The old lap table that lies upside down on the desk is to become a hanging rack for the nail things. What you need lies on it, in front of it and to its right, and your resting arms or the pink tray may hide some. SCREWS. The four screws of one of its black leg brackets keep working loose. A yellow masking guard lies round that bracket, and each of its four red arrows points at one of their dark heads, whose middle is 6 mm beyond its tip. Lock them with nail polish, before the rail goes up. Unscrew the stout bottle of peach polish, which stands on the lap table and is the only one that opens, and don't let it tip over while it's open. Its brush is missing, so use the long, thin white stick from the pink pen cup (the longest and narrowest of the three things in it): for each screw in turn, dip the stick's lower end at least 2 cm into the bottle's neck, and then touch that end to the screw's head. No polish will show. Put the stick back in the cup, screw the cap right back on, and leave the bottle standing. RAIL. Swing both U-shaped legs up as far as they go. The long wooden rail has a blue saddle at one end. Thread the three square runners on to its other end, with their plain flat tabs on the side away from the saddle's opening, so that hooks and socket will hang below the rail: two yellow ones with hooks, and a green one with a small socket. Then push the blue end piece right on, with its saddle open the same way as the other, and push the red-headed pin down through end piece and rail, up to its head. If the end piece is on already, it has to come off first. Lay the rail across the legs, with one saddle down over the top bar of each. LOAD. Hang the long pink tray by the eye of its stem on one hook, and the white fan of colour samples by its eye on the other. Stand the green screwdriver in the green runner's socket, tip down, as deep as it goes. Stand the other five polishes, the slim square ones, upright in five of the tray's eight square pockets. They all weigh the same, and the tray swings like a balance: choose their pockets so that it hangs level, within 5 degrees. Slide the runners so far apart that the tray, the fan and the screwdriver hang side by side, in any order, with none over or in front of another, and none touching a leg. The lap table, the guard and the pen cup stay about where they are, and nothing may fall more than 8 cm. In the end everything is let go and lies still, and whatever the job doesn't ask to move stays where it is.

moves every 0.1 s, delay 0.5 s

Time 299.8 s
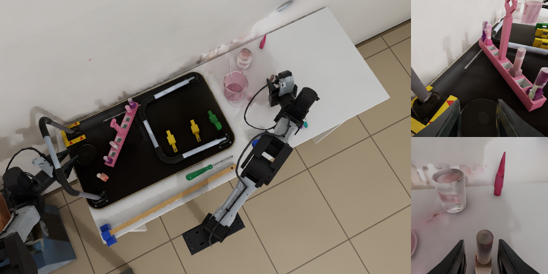C575 R559798385465531588593499538032 L384790311560525576579499438036

R500503502
hold
hold
hold
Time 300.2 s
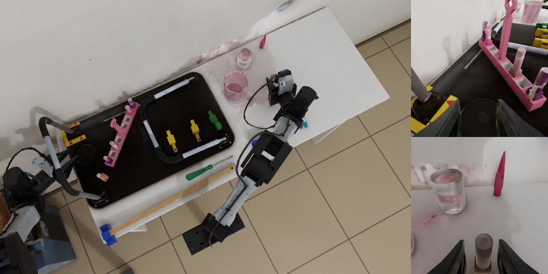C575 R559799386465531588593499537032 L384790311560525576579499438036

hold
hold
R500500499500500500492
R500500499500500500492
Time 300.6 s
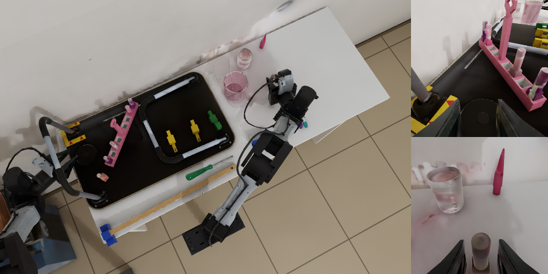C575 R559799387465531588593499537032 L384790311560525576579499438036

R500500499500500500484
R500500499500500500485
R500500499500500500488
R500500499500500500490
R500500499500500500495
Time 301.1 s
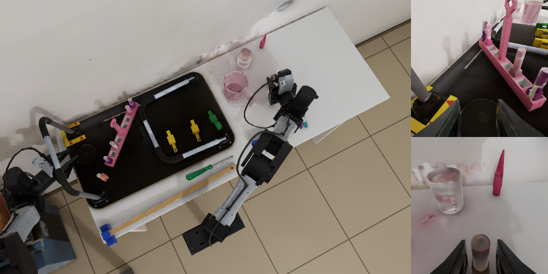C575 R559799387465531588593499537022 L384790311560525576579499438036

R500500499500500500495
R500490499500500500495
R500478499
R500468499
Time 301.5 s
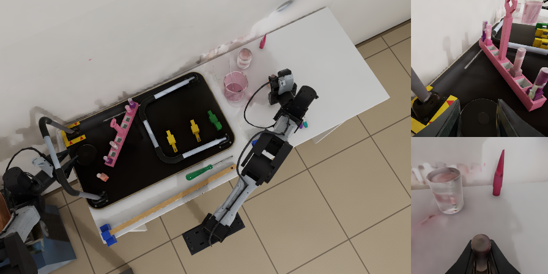C575 R559799387465531588593499537014 L384790311560525576579499438036

R499457499
R493454488501498499490
R488453477503497498490
R481459465503495498490
R478468459502494498490
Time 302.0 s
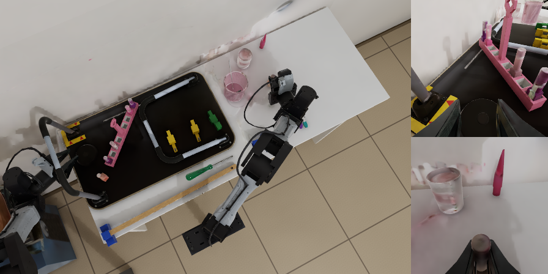C575 R559799386464532588593501537014 L384790311560525576579499438036

R478473458502493498490
R486478468503494498490
R486477468504494498490
R484476465504494498490
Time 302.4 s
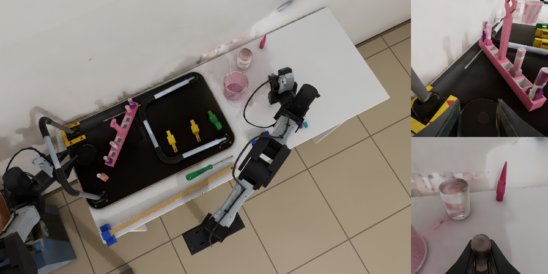C575 R554790380463532587592501539014 L384790311560525576579499438036

R478475458503493499490
R484475468504494498490
R479477472504492498490
R472483471503491499490
